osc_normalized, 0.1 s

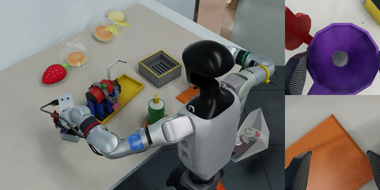R 233 -227 59, 24 63 -74, 83 -52 -18, 60. L 384 286 86, 56 -28 -78, -44 -90 0, 68. Camera -424 649 1089, 52 -47 -72, -67 -74 0

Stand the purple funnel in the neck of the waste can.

[0.001, 0.010, -0.011, 0.000, 0.000, 0.000, -0.46, 0.000, 0.000, 0.000, 0.001, -0.004, -0.009, -0.44]
